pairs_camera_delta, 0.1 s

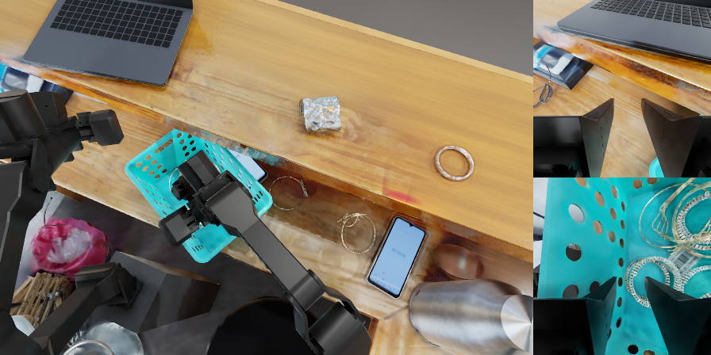R -173 87 735, -53 23 81, 67 -48 57, 32. L -372 -118 639, -10 -53 84, 99 -13 3, 31. Camera 779, 0 -35 -94

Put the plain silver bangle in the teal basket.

R: position x=+1 y=-1 z=-2 rotation rx=+0.2 ry=+0.0 rz=+0.1 grip=-1 | L: position x=+0 y=+0 z=+0 rotation rx=+0.0 ry=+0.0 rz=-0.1 grip=+1
